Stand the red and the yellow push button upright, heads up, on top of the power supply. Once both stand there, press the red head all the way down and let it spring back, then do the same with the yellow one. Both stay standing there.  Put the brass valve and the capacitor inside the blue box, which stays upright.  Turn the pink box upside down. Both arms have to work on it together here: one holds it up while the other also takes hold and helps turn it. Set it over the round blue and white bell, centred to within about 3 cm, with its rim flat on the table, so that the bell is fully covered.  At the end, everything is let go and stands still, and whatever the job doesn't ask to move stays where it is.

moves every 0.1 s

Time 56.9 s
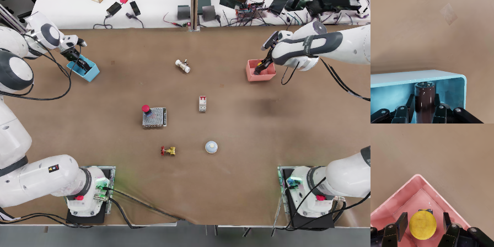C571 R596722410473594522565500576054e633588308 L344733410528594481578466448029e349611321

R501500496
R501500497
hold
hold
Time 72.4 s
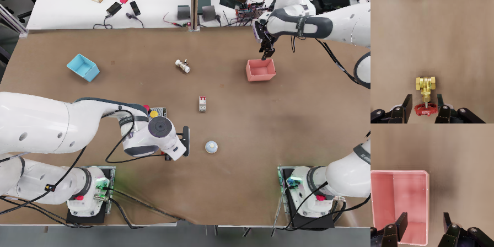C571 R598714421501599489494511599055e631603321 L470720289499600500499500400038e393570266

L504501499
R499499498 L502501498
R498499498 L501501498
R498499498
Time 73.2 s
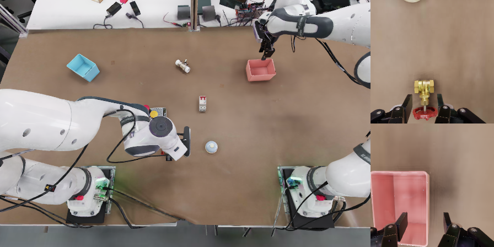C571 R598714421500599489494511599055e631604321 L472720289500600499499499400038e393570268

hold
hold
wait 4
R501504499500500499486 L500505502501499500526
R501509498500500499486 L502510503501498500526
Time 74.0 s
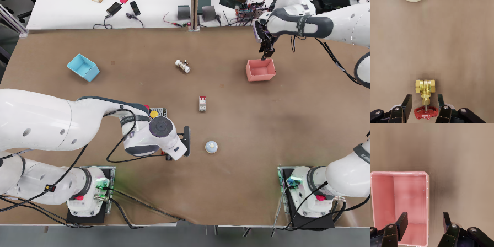C571 R598714420500599489494511599047e631604321 L471720290500600501500501400046e394571269

R501517497500500499487 L503520502500497500524
R501525497 L504529498499497500511
R501531499 L505535495497498500500
R501535502 L505538493496499499500
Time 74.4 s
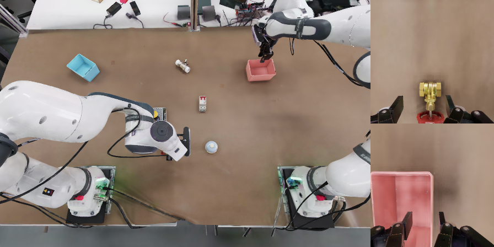C571 R598718418500599487494513599041e631604322 L471727291499600504502504400064e396573275

R501531504 L505532494495499499500
R501526505503501499500 L504526495496500500500
R501517506503500499500 L504516497
R501510506503500499500 L505508498
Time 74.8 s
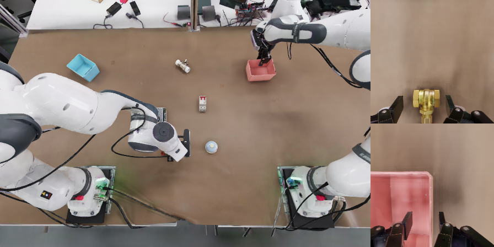C571 R598724418499599486494514599040e632607323 L471734290499600501502501400064e401577282

R501507506503500498500 L504503498
R501506507503500498500 L503501498
R501506507503500498500 L502501498
R501506507503500498500 L501502498
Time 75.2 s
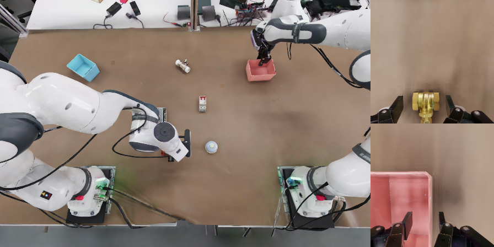C571 R598725418499599487494513599040e632607323 L472734290500600501502501400064e401578283

R501506505503500498500 L501502498
R501505504 L501502499
R501504502
R502502501
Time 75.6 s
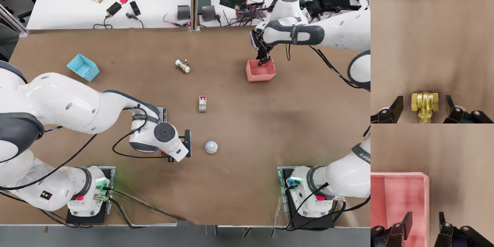C571 R598726419500599489494511599040e631607323 L472734290500600501502501400064e401578283

hold
hold
hold
hold
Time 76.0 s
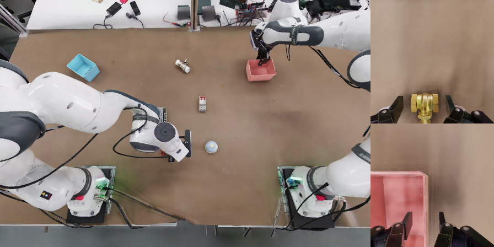C571 R598726419501599489494511599040e631608323 L472735290499600500502500400064e402578283

hold
hold
R500499500500500500460 L499499500500500500460
R500499500500500500460 L499499500500500500460
R500499500500500500461 L499499500500500500460
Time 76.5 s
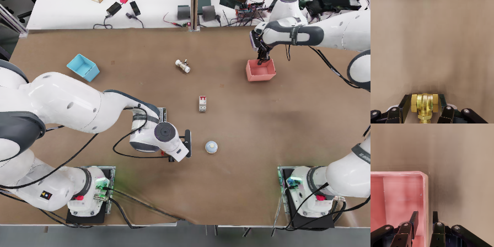C571 R598726419501599489495511599015e631608323 L472735290499600500502500400042e402578283

R500499500500500500478 L499499500500500500460
R500499500500500500494 L499499500500500500461
L499499500500500500461
L499499500500500500461
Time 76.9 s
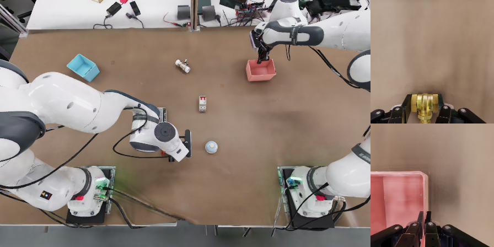C571 R598726419501599489495511599004e631607323 L472735290500600500502500400039e401578283

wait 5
R500493500 L499493500
R500487500 L499487500
R500473499 L498470501
R499460497 L496455503
R494450484499501501497 L482438515503498501490
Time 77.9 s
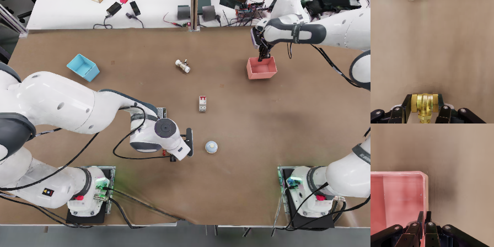C571 R598721421502600491495509599004e631605322 L475728288502600496503496400039e398576279

R488446470498503503497 L470431525505496503490
R489460469497503503497 L465445525508496504490
R482464450497504505497 L455445534510495505490
R476466435497506507497 L451443536509492504490
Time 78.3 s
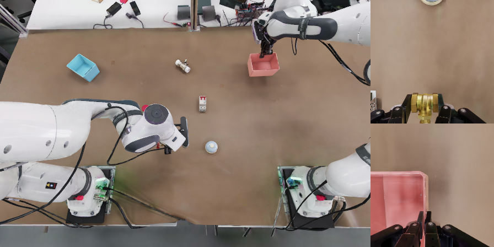C571 R594709415501600492497508600004e631596315 L468712296500600497509497400039e390568257

R469465421497508508497 L446441544507490503490
R467462414498509508497 L444439550507489502490
R468461411499509508497 L442447551506489501490
R470461411500509507497 L441457550504489500490
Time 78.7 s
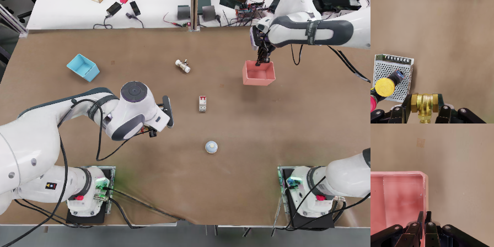C571 R582699393494599490503510599004e630582300 L451697313496600504521505402039e385568237

R472462412500509507497 L440471549502489500490
R473462414501510507497 L438480552501489500490
R473462416501510507497 L436486555501490501490
R473462418502510507497 L435489557502490502490
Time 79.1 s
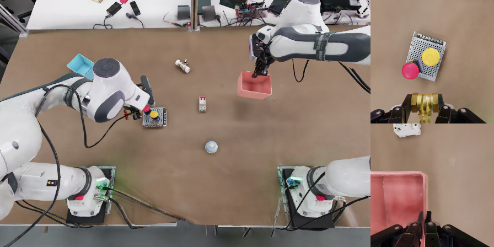C571 R572689369487599490510511599004e627571278 L432691330496600506534507406039e384568235

R473462420502510506497 L436492558502491502490
R471462421502510506497 L438496559502491501490
R472464426502509506497 L442502561501491501490
R473466430502508506497 L444507564501491500490
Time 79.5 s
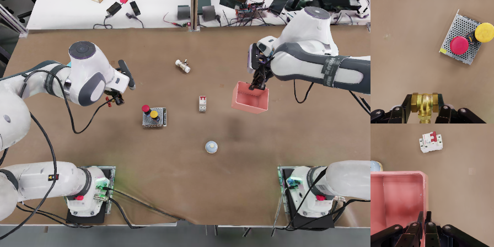C571 R563680348482598493518510598004e624567254 L411690346492599509545512412039e384568241

R478470441501507506497 L446511567500491499490
R481474450501506506497 L447513569500490499490
R486480463500505505497 L447515570500489499490
R489484473499503505497 L447515570501489499490
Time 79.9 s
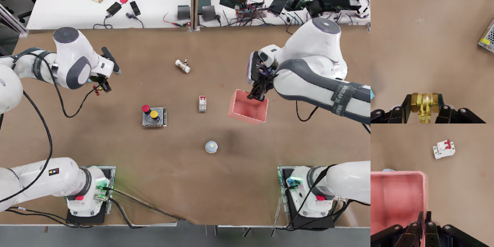C571 R559674335480598497522508597004e625568238 L392693364490599510554514417039e381567257

R491489482498502505497 L447515571501488499490
R492491488498502505497 L445515571501488499490
R492492491498501505497 L444515572501488500490
R492492492498501504497 L443516572502488500490
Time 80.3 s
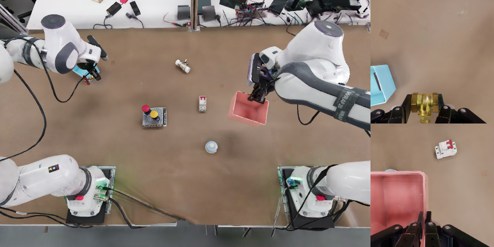C571 R559674333480598497523508597004e625569235 L374697382488599511564516425039e372569275

R492492492498501504497 L442516573502488500490
R491492492498501504497 L442517572502488500490
R493492493499500504497 L441517572502488501490
R495493495 L440518571501488501490
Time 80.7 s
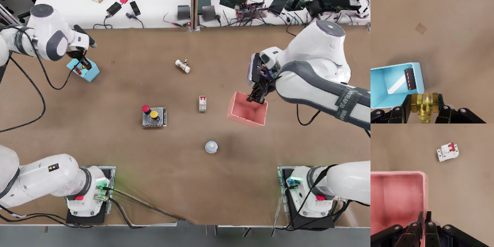C571 R557672332477597496525510596004e625569234 L356701401487598513572519434039e363576290

R497495497 L443518566500488501490
R500498499 L447519561500489502490
L456521551500491502490
R501502501 L465523542499492502490
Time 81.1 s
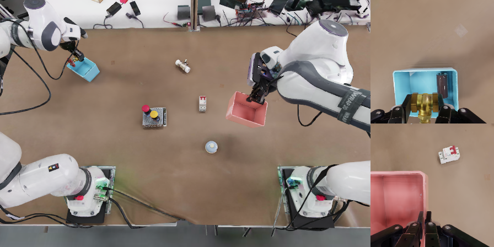C571 R556671331476597496524510597004e625569233 L340706417485598514579520442039e357586303

R501502501 L476520529499494502490
R501502501 L484516521498496502490
L491509513498497502490
L495504508498498502490
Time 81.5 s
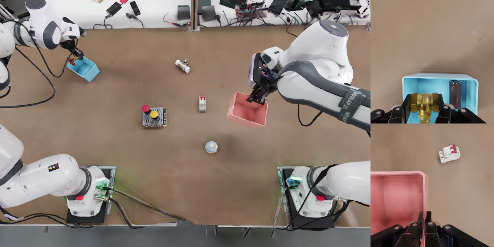C571 R557671331476597496523510597004e625569233 L336710423485598513581520445039e354592308

L496501505498499503490
L497500503498499503490
L497501502498499503490
L498501501498499503490
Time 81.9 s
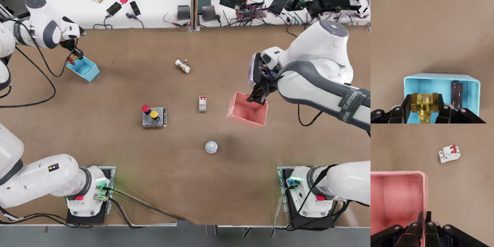C571 R557671331476597496523510597004e625569233 L335710423484598513581520446039e354592309

L498502502
L499502502
L499502502
L498501501
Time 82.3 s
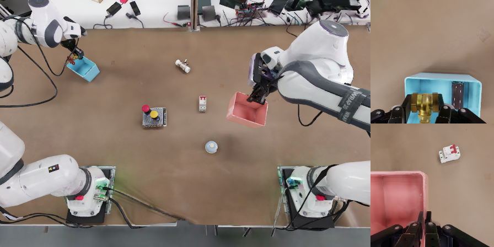C571 R557671331476597496523510597004e625569233 L335710424483598512581521446039e355593310

hold
hold
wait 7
L501504499
L501509498
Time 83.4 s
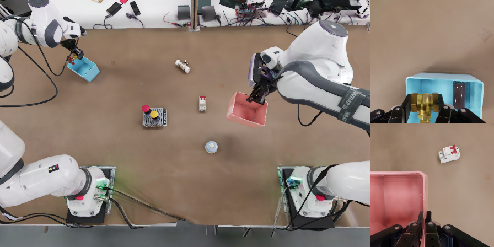C571 R557672331476597496523510597004e625569233 L335711424482598512581521446039e355593310

L500518498
L500527498
L500533499
L499536501
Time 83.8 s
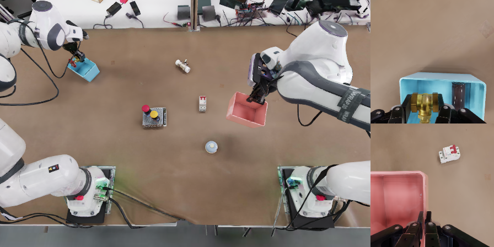C571 R557672331476597496523510597004e625569233 L334717423482598510581520445039e354595312

L499536502
L499535503
L499533503
L499531504
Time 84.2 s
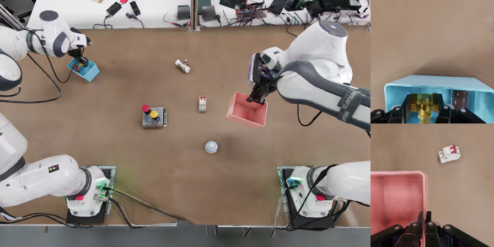C571 R556672331476597496523510597004e625569233 L334727422483598510581520445039e353600315

L499525505
L499519505
L500511506
L500505507
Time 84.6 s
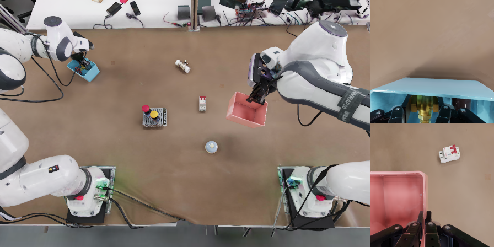C571 R556672331476597496523510597004e625569233 L334732421483598510581519445039e353602317

L500502507
L500502507
L499503506
L499503505
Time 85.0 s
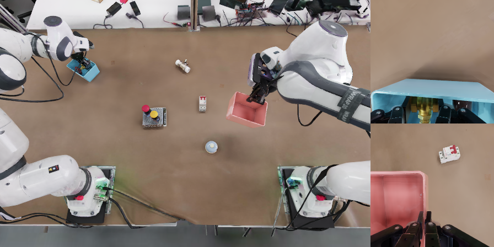C571 R556672331476597496523510597004e625569233 L334732422483598510581520445039e353603317

L500503504
L500503503
L500502502
hold
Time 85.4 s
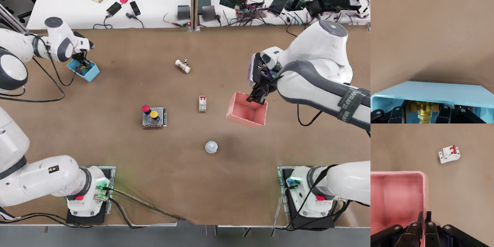C571 R556672331475597496523510597004e625569233 L334733423483598512581521446039e353603318

hold
hold
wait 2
L500500499500501499514
L500500499500501499507
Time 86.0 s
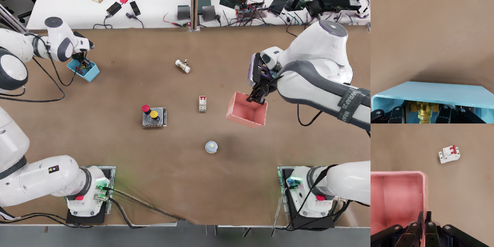C571 R556672331475597496523510597004e625569233 L334733423483598512581521446041e353603318

L500500499500501499507
hold
hold
L500500498
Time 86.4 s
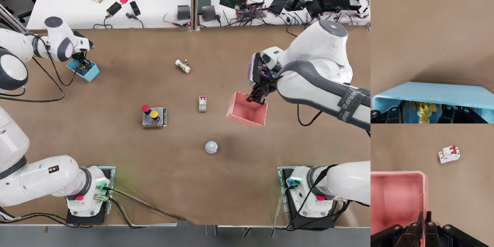C571 R556672331475597496523510597004e625569233 L334733424483598512581521446046e353603318

L500500498
L501500498
L501500498
L503500499
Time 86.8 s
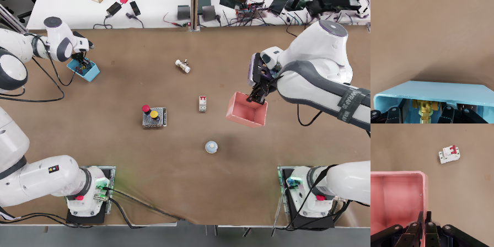C571 R556672331475597496523510597004e625569233 L333732423483598512581521445046e353603318

L503500499
L503500499
L503495498
L502489497
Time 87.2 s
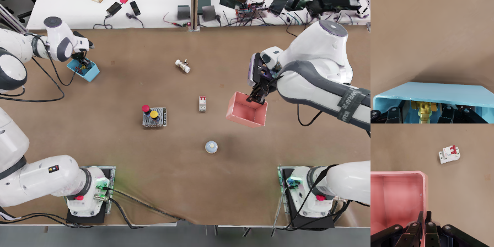C571 R556672331475597496523510597004e625569233 L334732424483598512581521445046e352603317

L503471496
L503453495
L507437489
L511428483
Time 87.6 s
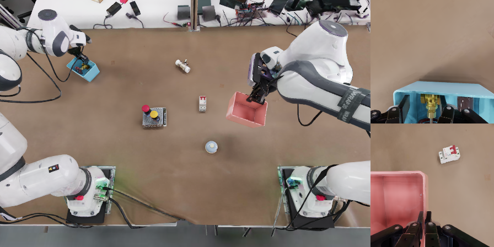C571 R556672331475597496523510597004e625569233 L334721426483598514580522445046e353598314

L522436471497498499500
L531448462496498498500
L546466449496498497500
L556478440495498497500
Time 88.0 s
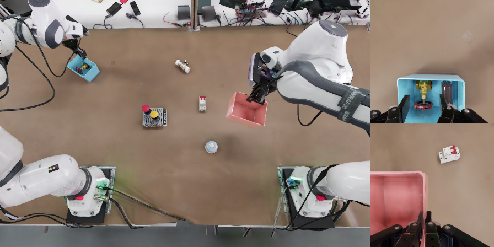C571 R556672331475597496523510597004e625569233 L344706419484598513580520444046e357587305

L564485433495498497500
L568486430496497497500
L569484429497496497500
L568483430497496497500
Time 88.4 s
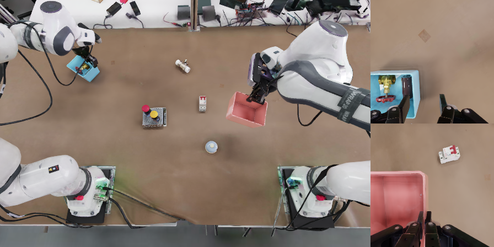C571 R556672331475597496523510597004e625569233 L364704402488599508580514442046e364579295

L567482431498496497500
L566482433499496497500
L565482433499495497500
L564482434499495497500
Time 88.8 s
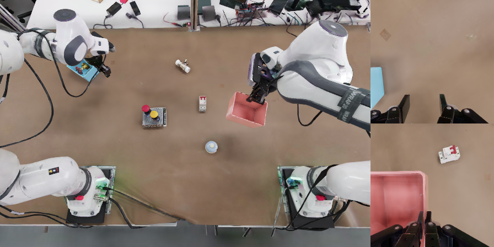C571 R556672331475597496523510597004e625569233 L386700384492600505580510441046e372572282

L564482435499495498500
L564482436499496498500
L564481436499496498500
L563481436498496498500
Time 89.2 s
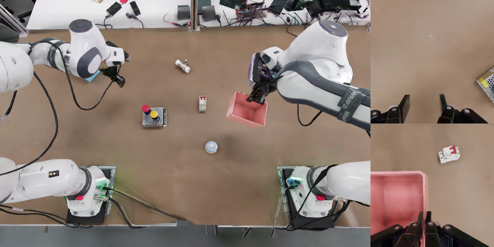C571 R556672331475597496523510597004e625569233 L407698367495600504580506441046e379568270

L562483436498495498500
L562485437498495497500
L557494442498495497500
L552503446498496497500
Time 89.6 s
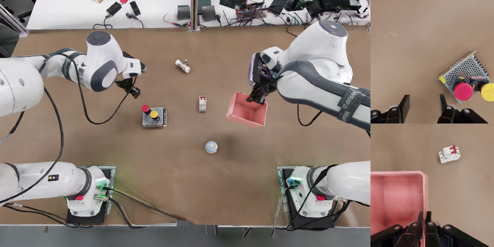C571 R556672331476597496523510597004e625569233 L427696350498600501581502441046e383567260

L540511457499496498500
L532516467499496498500
L522513478500495498500
L518511486500495497500
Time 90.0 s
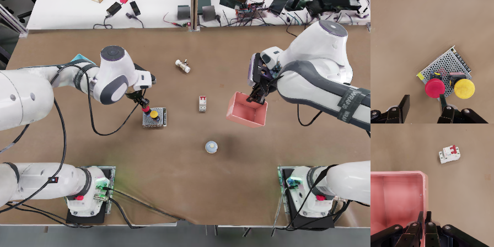C571 R556672331476597496523510597004e625569233 L435700341498600501581502441046e384567258

L513506492500496497500
L511503495499496497500
L510501497499496497500
L509500497499496497500
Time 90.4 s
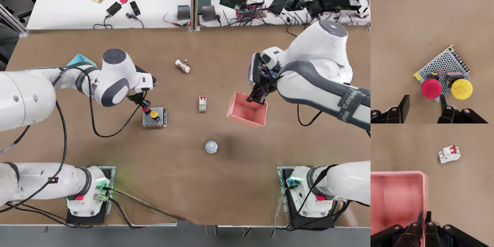C571 R556672331476597496523510597004e625569233 L436702340498600500581502441046e385567258

L509500498500496497500
L509500498500496497500
L507500498500497498500
L504500498
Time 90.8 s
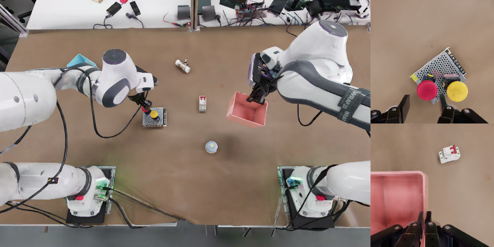C571 R556672331476597496523510597004e625569233 L438701339500600500582500443046e385567258

hold
hold
hold
hold
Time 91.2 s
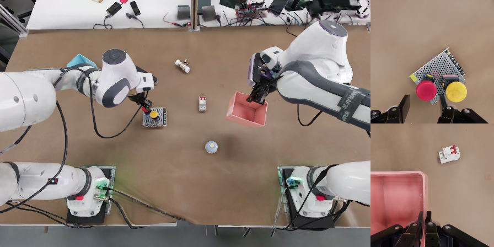C571 R556672331476597496523510597004e625569233 L439701339500600500583500444046e384567258

hold
hold
hold
L500500500500500500460
L500500500500500500460
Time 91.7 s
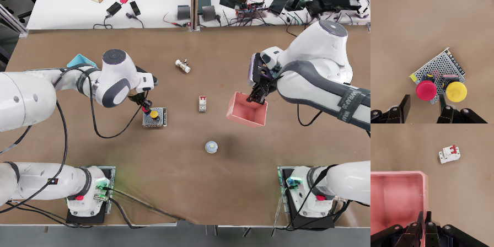C571 R556672331476597496523510597004e625569233 L439701339500600500583500444035e384567258

L500500500500500500460
L500500500500500500472
L500500500500500500488
hold
